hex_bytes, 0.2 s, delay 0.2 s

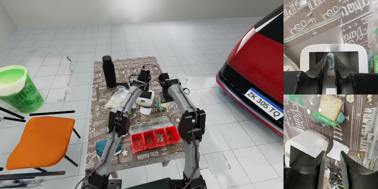R 173 720 587, 23 91 34, 15 32 -94, 25. L 47 717 711, 18 61 77, 98 -2 -21, 11. Camera 867, 3 75 66, 100 -3 0

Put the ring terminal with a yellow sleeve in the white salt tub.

7FF8057FE7E77FF809B917347FF89C80379F80CFFF
